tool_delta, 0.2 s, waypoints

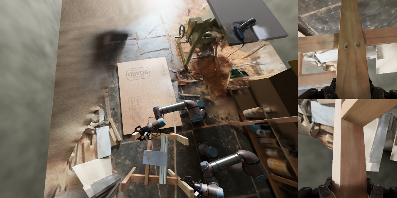R -136 1085 -35, -86 28 -42, 45 7 -89, 63. L 292 1156 -445, -90 42 5, -10 -10 -99, 54. Camera 1651, 0 95 30, 100 0 0

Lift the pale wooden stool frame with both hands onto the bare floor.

R499521511500500500460 L505522497500500500460
